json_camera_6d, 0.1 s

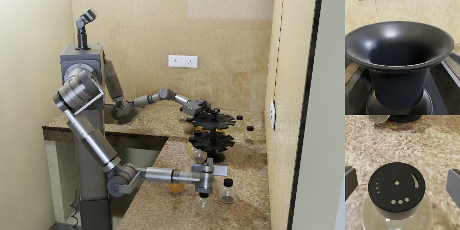R 173 257 1708, 14 17 98, 99 4 -15, 66. L 221 2 1990, 74 38 -56, -67 27 -70, 38. Camera 933, 0 -94 -34
{"right": {"position": [0.173, 0.257, 1.708], "rotation": [0.068, -0.984, 0.165, 0.988, 0.044, -0.147], "gripper": 0.066}, "left": {"position": [0.221, 0.002, 1.990], "rotation": [0.113, -0.887, -0.449, -0.665, 0.268, -0.697], "gripper": 0.038}}

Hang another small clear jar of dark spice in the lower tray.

{"right": {"position": [0.173, 0.257, 1.712], "rotation": [0.075, -0.983, 0.168, 0.989, 0.052, -0.139], "gripper": 0.066}, "left": {"position": [0.221, 0.002, 1.990], "rotation": [0.113, -0.887, -0.448, -0.665, 0.267, -0.697], "gripper": 0.034}}
